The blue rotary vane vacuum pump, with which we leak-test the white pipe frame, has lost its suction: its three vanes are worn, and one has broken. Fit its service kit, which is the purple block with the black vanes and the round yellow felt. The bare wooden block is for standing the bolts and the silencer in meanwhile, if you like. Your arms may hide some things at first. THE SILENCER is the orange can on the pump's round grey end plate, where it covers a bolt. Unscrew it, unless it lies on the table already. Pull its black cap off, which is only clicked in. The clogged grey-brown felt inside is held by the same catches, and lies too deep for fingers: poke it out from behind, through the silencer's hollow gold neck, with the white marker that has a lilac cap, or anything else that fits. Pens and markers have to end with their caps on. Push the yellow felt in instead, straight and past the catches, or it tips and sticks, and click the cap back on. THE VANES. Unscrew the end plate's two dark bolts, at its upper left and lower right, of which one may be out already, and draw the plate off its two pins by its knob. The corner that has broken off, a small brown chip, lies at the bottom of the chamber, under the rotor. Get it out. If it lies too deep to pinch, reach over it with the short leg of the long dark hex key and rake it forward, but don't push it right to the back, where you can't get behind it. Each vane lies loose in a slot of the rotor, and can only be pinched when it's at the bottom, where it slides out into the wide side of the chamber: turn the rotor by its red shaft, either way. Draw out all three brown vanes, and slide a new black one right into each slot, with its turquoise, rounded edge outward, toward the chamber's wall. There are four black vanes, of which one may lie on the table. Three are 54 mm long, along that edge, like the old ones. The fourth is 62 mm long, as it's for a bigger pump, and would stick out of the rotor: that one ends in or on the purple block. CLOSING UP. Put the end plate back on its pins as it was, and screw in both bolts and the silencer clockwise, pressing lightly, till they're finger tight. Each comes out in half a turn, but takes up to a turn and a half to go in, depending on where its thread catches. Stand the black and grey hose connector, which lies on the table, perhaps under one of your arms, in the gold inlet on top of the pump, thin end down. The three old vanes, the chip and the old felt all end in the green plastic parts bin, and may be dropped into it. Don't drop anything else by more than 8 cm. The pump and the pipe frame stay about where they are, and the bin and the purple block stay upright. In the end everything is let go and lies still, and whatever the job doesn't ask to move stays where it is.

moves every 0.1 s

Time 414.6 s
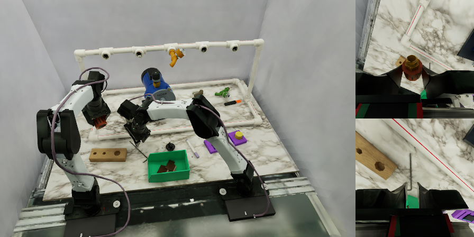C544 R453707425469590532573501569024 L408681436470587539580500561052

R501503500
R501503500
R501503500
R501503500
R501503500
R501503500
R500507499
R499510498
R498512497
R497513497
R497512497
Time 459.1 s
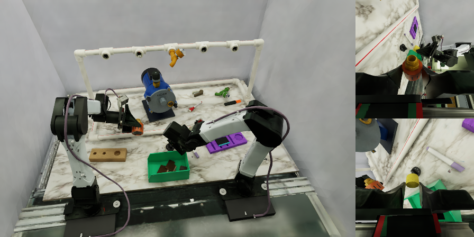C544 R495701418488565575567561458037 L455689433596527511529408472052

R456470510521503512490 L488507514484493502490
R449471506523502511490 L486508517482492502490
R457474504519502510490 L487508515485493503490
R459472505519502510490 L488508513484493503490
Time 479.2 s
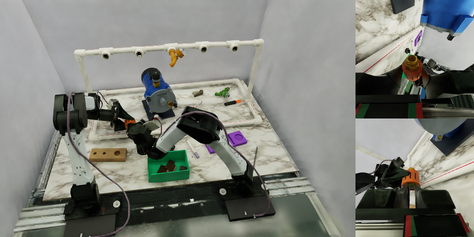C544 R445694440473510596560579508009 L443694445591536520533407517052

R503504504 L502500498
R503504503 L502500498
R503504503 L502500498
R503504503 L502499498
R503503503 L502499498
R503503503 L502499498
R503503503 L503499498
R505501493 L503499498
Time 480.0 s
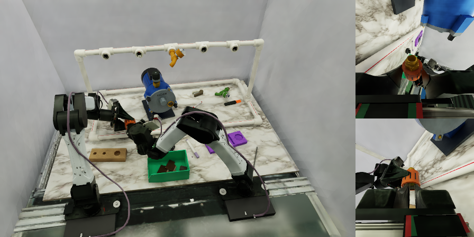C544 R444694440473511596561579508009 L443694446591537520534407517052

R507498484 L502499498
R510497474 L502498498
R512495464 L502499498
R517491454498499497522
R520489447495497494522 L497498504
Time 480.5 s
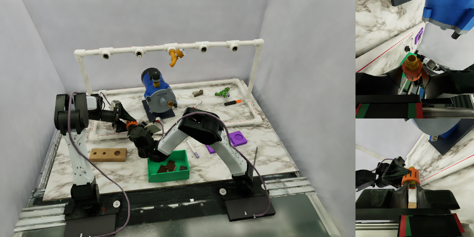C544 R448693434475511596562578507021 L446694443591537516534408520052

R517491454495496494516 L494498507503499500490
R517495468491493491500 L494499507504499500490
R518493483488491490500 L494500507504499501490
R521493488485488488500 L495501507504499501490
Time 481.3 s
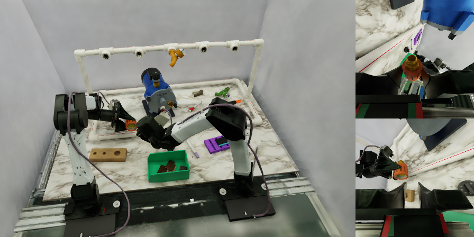C544 R460693430467541585580560501030 L445693444592536518533407519052

R518501479479481483500
R516494481480481484500
R515488481481481486500
R516487480481481486500
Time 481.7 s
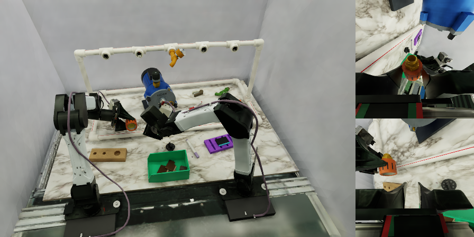C544 R467696430467563570589545501030 L444693445592536518533407518052

R518488479481480486500
R519488479481480485500
R519489478481480485500
R519490478481481485500
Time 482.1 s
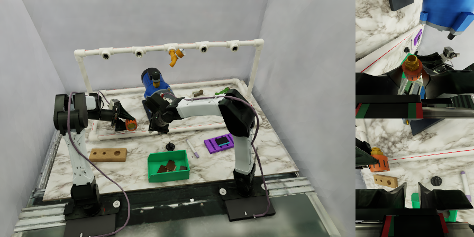C544 R473693431469579553594533507030 L444693445592536518533407518052

R520495478481481484500
R522502477480481482500
R524505477479481480500
R525503477479481481500
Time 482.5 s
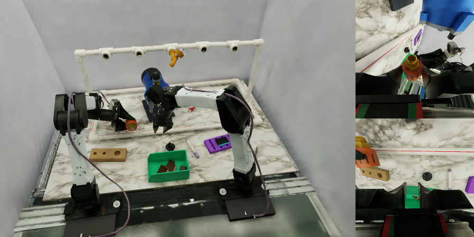C544 R479693431476591535597519515030 L444693445592536518533407518052

R525500477479481481500
R526499477479481481500
R526498477479481481500
R524508477480483483500
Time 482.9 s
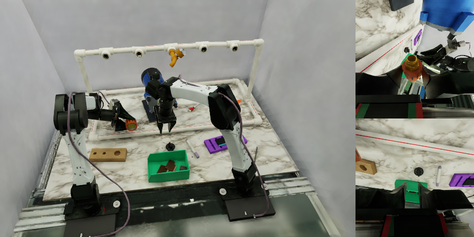C544 R485694431488598516596507527030 L445693445592536518533407518052

R523516476482486485500
R518517477486489489500
R510514479491492493500
R502510483495494497500
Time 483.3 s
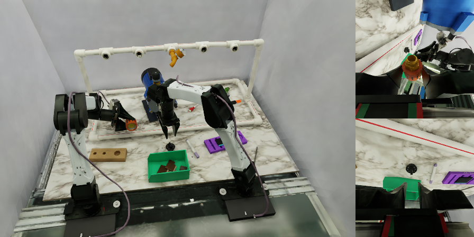C544 R491700429499600504594500535030 L445693445592536518533407518052

R499509484497496499500
R499512485497497499500
R497513486497498500500
R496512487
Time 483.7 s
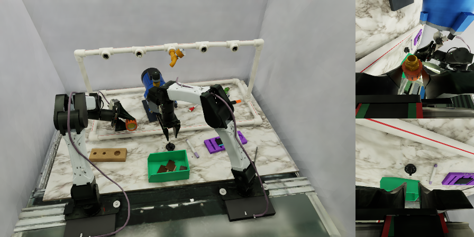C544 R491703429500600502593499536030 L445693445592536518533407518052

R495511487
R496511488
R495509488
R496506488
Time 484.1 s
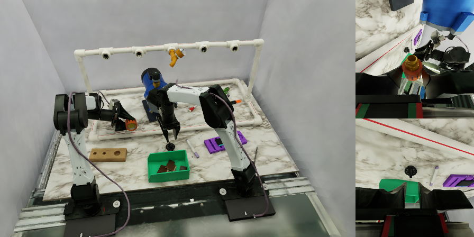C544 R491705429500600502593500536030 L445693445592536518533407518052

R496504488
R497502487
R497502487
R497502487
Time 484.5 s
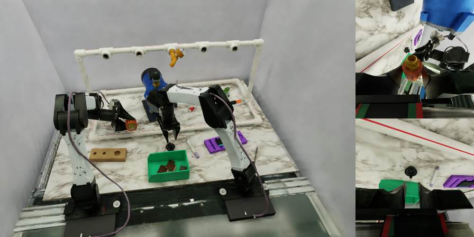C544 R491706428499600502593500536030 L444693445591536518533407518052

R497501488
R496499492
R496497494
R497497497
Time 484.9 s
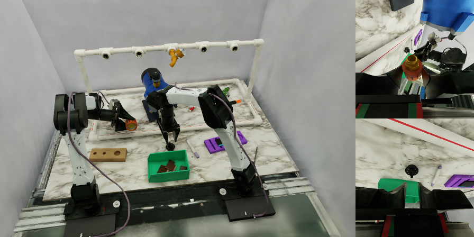C544 R491707426500600500593500538030 L444694445591536518533407518052

R499497499
R500497500
R500497501
R500496501
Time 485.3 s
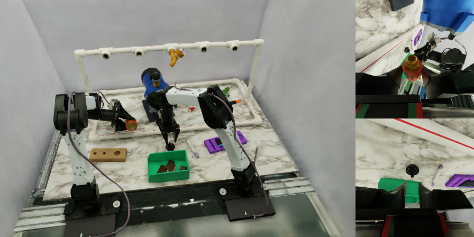C544 R491707426500600500593500537030 L444694445591536518533407518052

R500496501
R500496501
R500497501
R500496501
R500497501
R500497501
R500497501
R500498501
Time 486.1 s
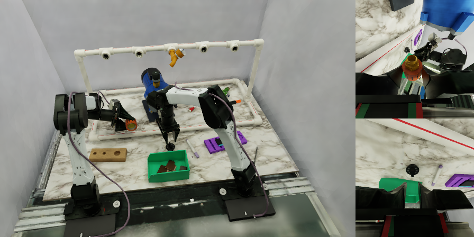C544 R491706426499600500593500537030 L444694445591536518533407518052

hold
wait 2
R500505501
R499508501500501500500
R499511502500502500500
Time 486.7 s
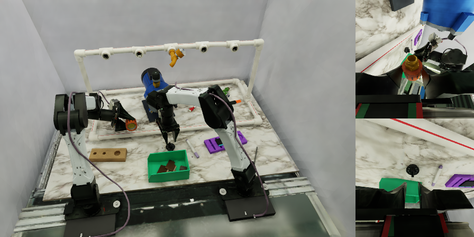C544 R490707426499600501593501537030 L444694445591536518533407518052

R499511501
R500512501
R499513501499502499500
R500515502
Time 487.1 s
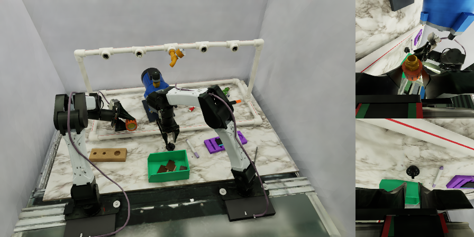C544 R490708426498600501593501536030 L444694445591536518533407518052

R500516502499503499500
R500516501
R501515500498502498500
R502513501
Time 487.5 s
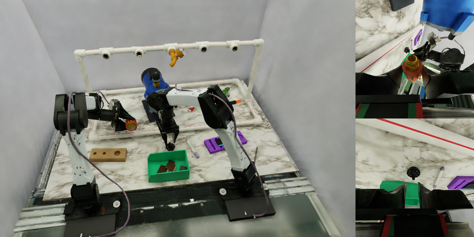C544 R490709426498600502594502535030 L444694445591536518533407518052

R502512501
R502512500
R502512501
R502512500
R502511500
R502508500
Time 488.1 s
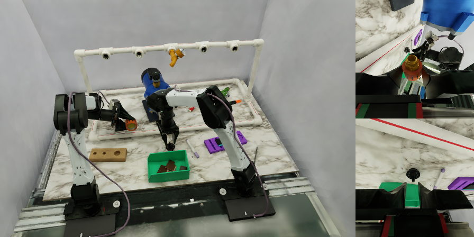C544 R490711426499600501594501534030 L444694445591536518533407518052

R501504500
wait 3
R500504500
R500507500
R500510500
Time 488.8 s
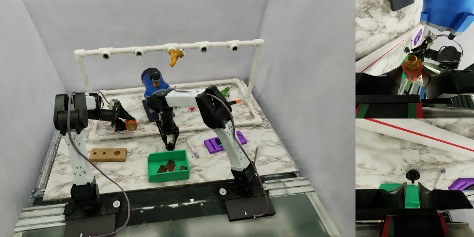C544 R490712427499600500594501534030 L444694445591536518533407518052

R501509499
R500509500
R500509500
R500510500
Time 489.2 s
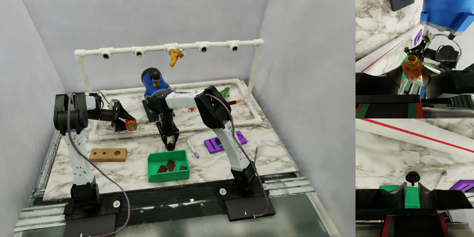C544 R490715427499600500594501534030 L444694445591536518533407518052

R500511500
R500508500
R499505500
R500502500
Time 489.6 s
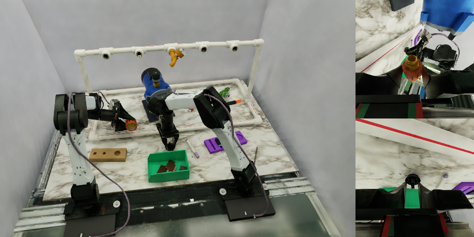C544 R490717427499600500594501534030 L444694445591536518533407518052

hold
hold
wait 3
R500500500500500500470
R500500500500500500470
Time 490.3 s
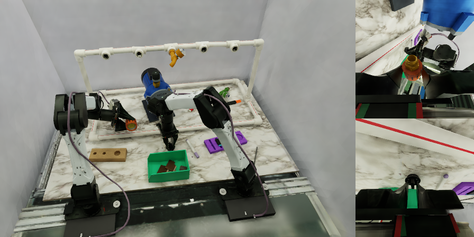C544 R490717426499600500594501534014 L444694445591536518533407518052

R500500500500500500482
R500500500500500500492
R500500500500500500492
R500500500500500500492
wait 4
R501486497 L501497491496498498490
R502471493 L501493482491496495490
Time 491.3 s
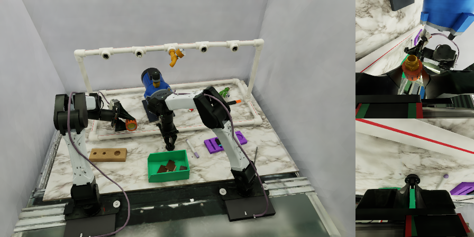C544 R490717426499600500594501534009 L445694444591536518533408521052

R502470493 L502493481491496495490
R498456492505500503492 L504488475489494493490
R493443492510501507492 L505482474489492491490
R491443494511501508492 L505481477492493491490
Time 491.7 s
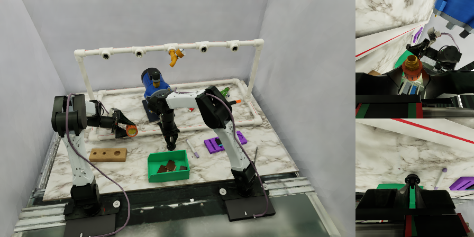C544 R491714425501600499595500532009 L446696437592536517529411535052

R488451493516502510492 L508486476490492489490
R489468492519503510492 L510492476488491487490
R487479491521505511492 L509494479491493488490
R478477495525505514492 L506489490496495491490
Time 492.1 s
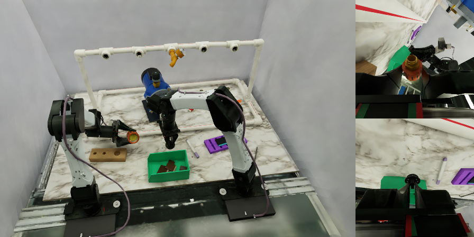C544 R490705419494599513595502531009 L448698427592533520518418554052

R468470501529506518492 L502483503504498494490
R463466503530507520492 L501482503506500496490
R461463502531508520492 L502484499505501496490
R460462501530509521492 L502485497504501496490
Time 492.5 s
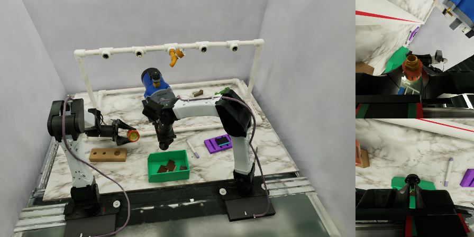C544 R483702416484593532595506530009 L448697429593531522515417554052

R460459498530510521492 L502487498504501497490
R460456496530510521492 L501492497503501498490
R460452494530511521492 L500498498
R460449492529511522492 L500502498
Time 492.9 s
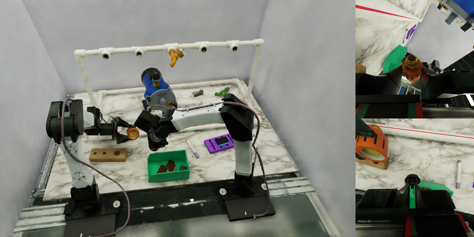C544 R473697410475580554595511528009 L448693429594527522513414550052

R472456498523510518492 L500503498
R475454497522511518492 L500504498
R475452495522511518492 L500503499
R477454494520510516492 L500503499
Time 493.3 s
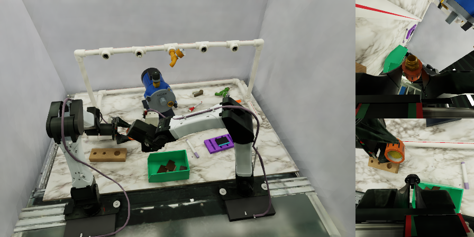C544 R465690405470565570595516526009 L448693428594527522513414549052

R471456494520509517492 L500503499
R468459501518509517492 L500503500
R472466506516509514492 L500502500
R478475512512507511492 L500502500
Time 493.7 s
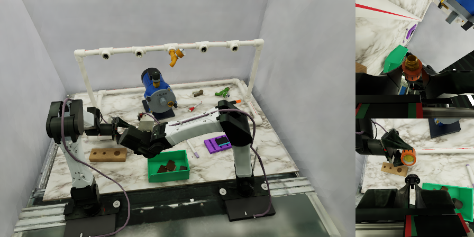C544 R458685403468553579595521524009 L448693428594527522513414549052

R484479515509506509492 L500502500
R486481516507504508492 L500502500
R487482515506503507492 L500502501
R488483516506503506492 L500502501
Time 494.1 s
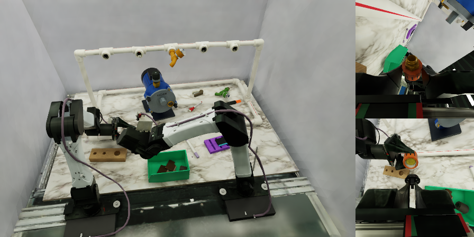C544 R456685405468550581594524523009 L448693428594527522513414550052

R489484515505502506492 L499502501
R489485514505502505492 L500502501
R489485513505501505492 L500502501
R490486511504501504492
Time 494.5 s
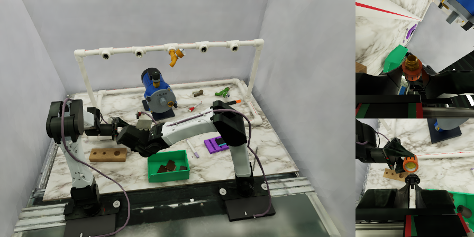C544 R455686408468548582594525522009 L448693428594527522513414550052

R491486508504501504492
R492485506504501504492
R492484504503501504492
R493484504503501504492
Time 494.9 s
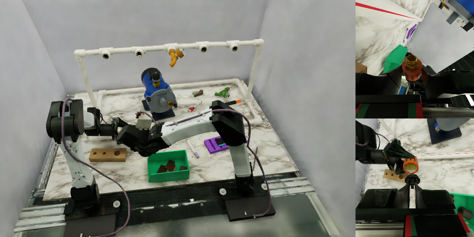C544 R454686409469548582594525522009 L448694428594527522513415550052

R493484504503501504492
R494485504503501504492
R495488504503501503492
R498492503503501502492
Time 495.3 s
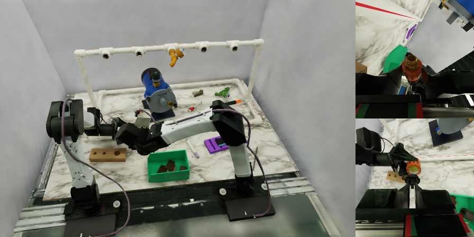C544 R453683410467546583594527522009 L448694428594527522513415551052

R500496502
R501498501
hold
hold
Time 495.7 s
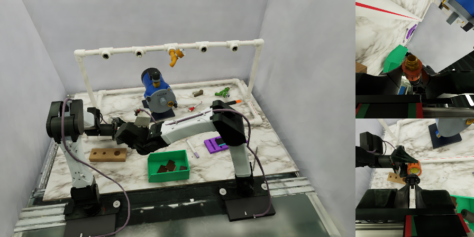C544 R452682410467544584594527522009 L448694428594527522513415551052

hold
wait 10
R501505503499499500492
R500508507
R499510509
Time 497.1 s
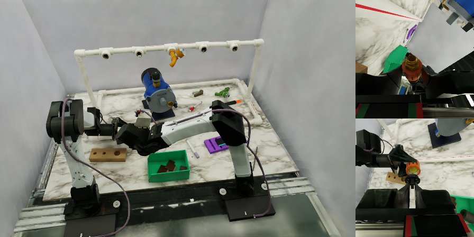C544 R453684411468544584594526522009 L448694428594528522513415550052

R497507509498498501492
R495507508498498501492
R494507507498497501492
R493509507498497501492
